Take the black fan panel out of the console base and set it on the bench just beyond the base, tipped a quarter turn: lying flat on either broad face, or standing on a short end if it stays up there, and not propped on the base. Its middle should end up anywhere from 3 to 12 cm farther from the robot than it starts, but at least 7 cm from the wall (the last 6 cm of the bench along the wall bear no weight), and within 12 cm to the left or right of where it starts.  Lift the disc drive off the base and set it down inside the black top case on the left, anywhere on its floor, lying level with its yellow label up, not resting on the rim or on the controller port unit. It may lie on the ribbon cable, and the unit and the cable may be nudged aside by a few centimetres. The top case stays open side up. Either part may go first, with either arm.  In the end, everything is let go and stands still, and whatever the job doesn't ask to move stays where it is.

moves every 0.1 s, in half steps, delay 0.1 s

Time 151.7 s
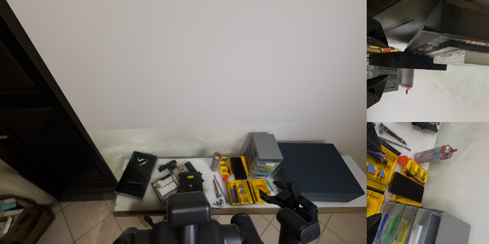C548 R611740348466558574591501541095e602751251 L501773336556507582500400508047e439736208

hold
hold
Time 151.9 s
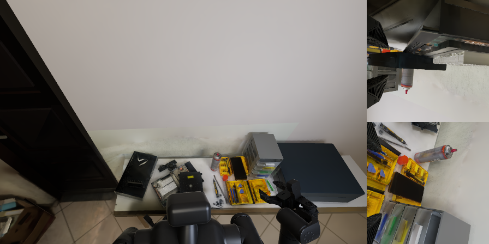C548 R611740348466558574591501541095e602751251 L501773337556507582500400508047e439736208

hold
hold
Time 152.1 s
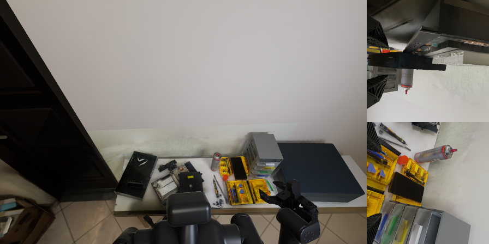C548 R611740348466558574591501541095e602751251 L501773337556507582500400508047e439737208

hold
L510506513
L518512528498498500500
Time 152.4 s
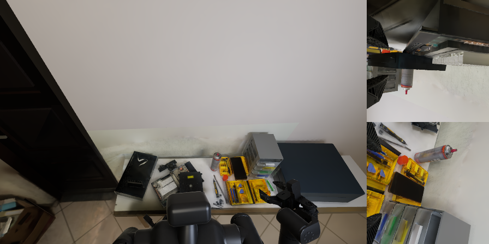C548 R611740348466558574591501541095e602751251 L501774337556507582500400508047e439737209

L523504537
L525496539e477542537
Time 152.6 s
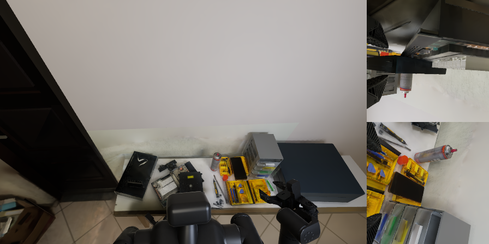C548 R611740348466558574591501541095e602751251 L503775340556508583501400509047e440740211

L525494539e465544543
L531496534
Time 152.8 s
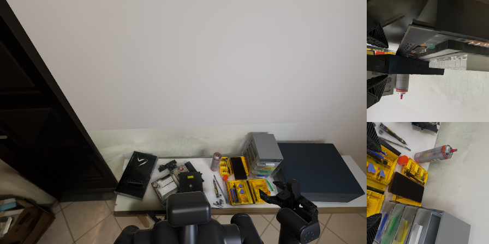C548 R611740348466558574591501541095e602751251 L505775344555508583501400510047e439744214

L517492520512502498478
L503490506522500499478e471516522
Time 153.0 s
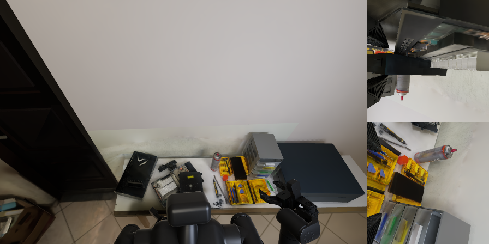C548 R611740348466558574591501541095e602751251 L508775347556506583500400507045e437748217

L500500500512500500460e468508516
L504498499504502499466
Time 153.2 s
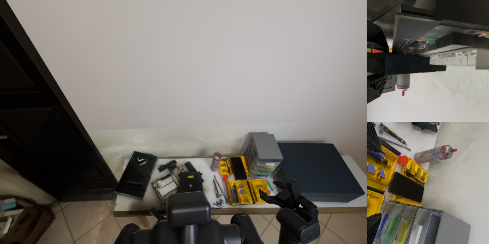C548 R611740348466558574591501541095e602751251 L508775347555502583501400502035e436749219

L502496500502500498466
L500494500502500498466
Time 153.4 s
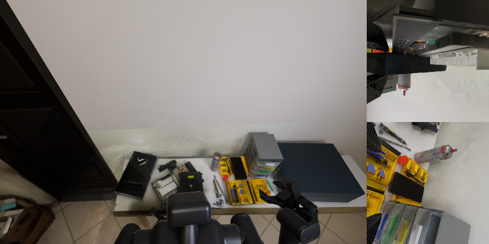C548 R611740348466558574591501541095e602751251 L508775347556501583501400500035e434749220

L500494500
L500474500
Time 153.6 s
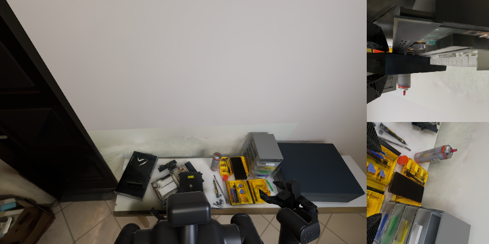C548 R611740348466558574591501541095e602751251 L508775347556501583501400500035e434749220

L500452500
L500438500
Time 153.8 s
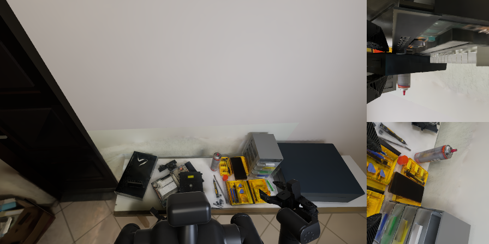C548 R611740348466558574591501541095e602751251 L508773347556501583501400501035e434749219

L502436500e472492502
L502436500e468494504
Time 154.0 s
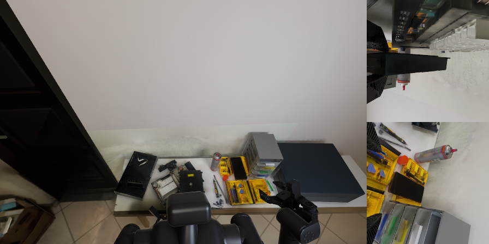C548 R611740348466558574591501541095e602751251 L508768347556502583501400501035e432748219

L504434499
L502454502
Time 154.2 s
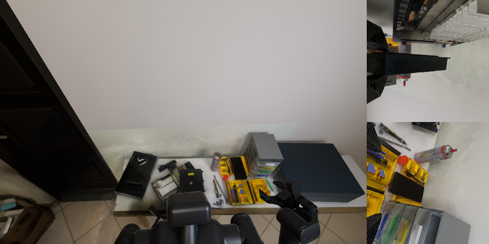C548 R611740348466558574591501541095e602751251 L508763347556502583501400501035e430747219

L498480500
L500494500
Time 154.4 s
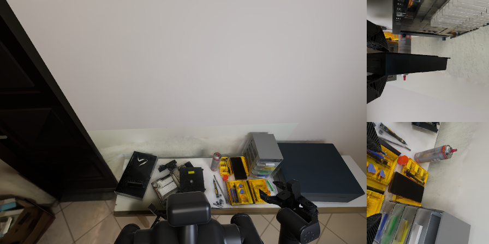C548 R611740348466558574591501541095e602751251 L508759347556501583501400500035e429747219

L500492500
L498492500
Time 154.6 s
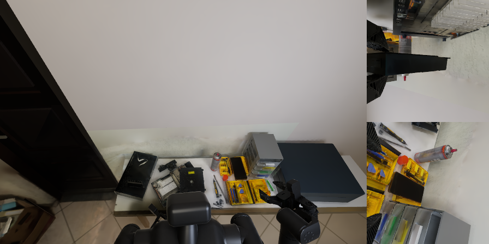C548 R611740348466558574591501541095e602751251 L508759347556501583501400501035e429747219

L498492500
L498492500
L500494500
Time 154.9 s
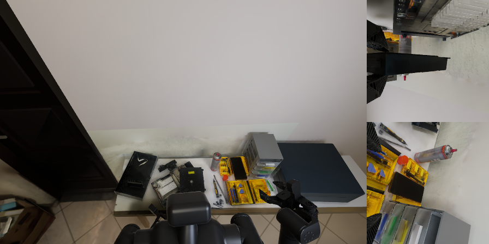C548 R611740348466558574591501541095e602751251 L508759347556501583501400500035e429747219

L500498500
hold
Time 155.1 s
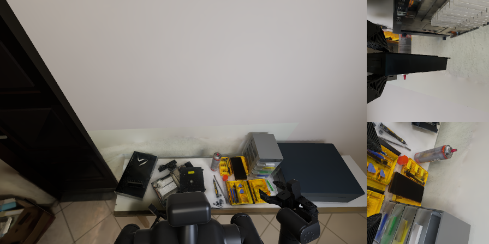C548 R611740348466558574591501541095e602751251 L508759347556500583500400500035e429747219

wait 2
L473498512496502501490
L445494523494504501490
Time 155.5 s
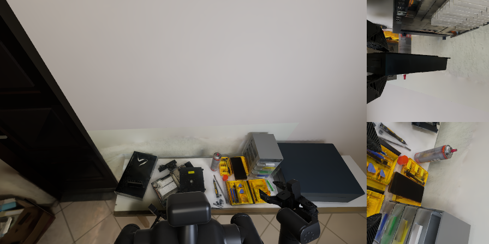C548 R611740348466558574591501541095e602751251 L508759347556501583500400501035e428747219

L432490531498504502490
L435490529498506502490
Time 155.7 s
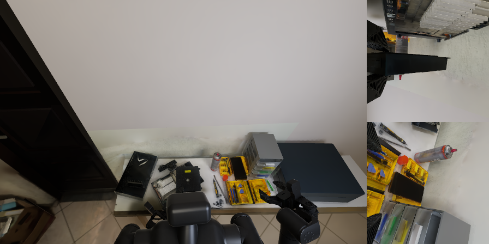C548 R611740348466558574591501541095e602751251 L501758350557502582499400504035e423746221

L435492529499506504490
L435492529499506504490
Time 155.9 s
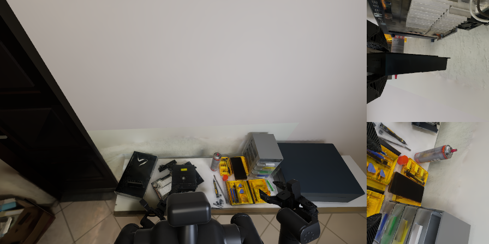C548 R611740348466558574591501541095e602751251 L495757353559504581499400505035e416746224

L433492529496506503490
L431496529497504504490
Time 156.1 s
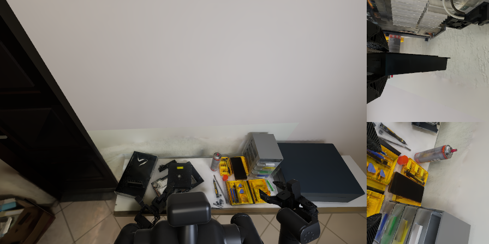C548 R611740348466558574591501541095e602751251 L488756355561504579498400507035e410744227

L432498531497504504490e455482526
L433498529497506504490
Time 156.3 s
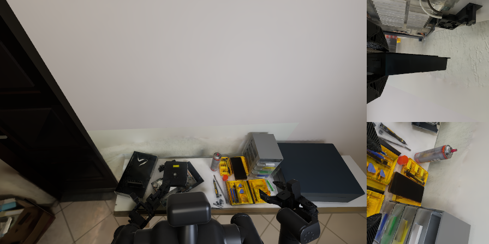C548 R611740348466558574591501541095e602751251 L482755358562506578499400509035e404742230

L430496532497504504490
L430498532496504503490
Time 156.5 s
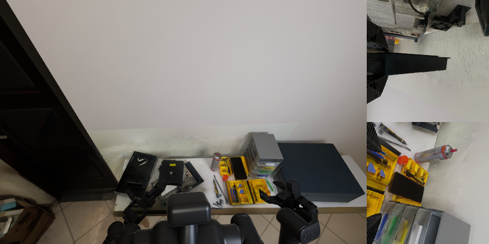C548 R611740348466558574591501541095e602751251 L475755361564508577499401510035e400740233

L432500531496506503490
L428500532495504505490
